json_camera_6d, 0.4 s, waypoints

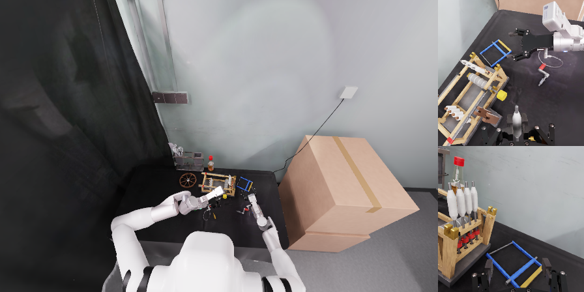R 208 325 1253, -24 -62 74, 93 -38 -1, 71. L -8 330 1053, 57 13 81, 44 78 -44, 12. Camera 1213, 3 -69 -73
{"right": {"position": [0.208, 0.325, 1.253], "rotation": [-0.291, -0.683, -0.670, 0.925, -0.380, -0.015], "gripper": 0.071}, "left": {"position": [-0.008, 0.330, 1.053], "rotation": [0.690, -0.612, -0.386, 0.443, 0.779, -0.443], "gripper": 0.012}}

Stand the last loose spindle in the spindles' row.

{"right": {"position": [0.209, 0.326, 1.253], "rotation": [-0.291, -0.684, -0.669, 0.925, -0.380, -0.014], "gripper": 0.071}, "left": {"position": [0.058, 0.282, 1.066], "rotation": [0.252, -0.811, -0.528, 0.736, 0.515, -0.439], "gripper": 0.000}}
